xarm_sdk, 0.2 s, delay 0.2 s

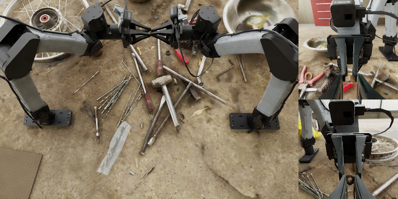R 292 -15 202, 1 100 -1, 100 -1 -1, 12. L 293 13 204, 1 -100 0, -100 -1 0, 21. Camera -141 -11 767, 29 2 -96, 2 -100 -1
right.set_servo_cartesian([291.7, -15.1, 202.3, -133.0, -89.3, 42.5])
right.set_gripper_position(104)
left.set_servo_cartesian([293.0, 13.3, 204.3, 177.1, -89.9, -86.5])
left.set_gripper_position(184)

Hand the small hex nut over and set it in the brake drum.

right.set_gripper_position(72)
left.set_servo_cartesian([292.9, 14.3, 202.4, 143.2, -89.3, -52.6])
left.set_gripper_position(188)
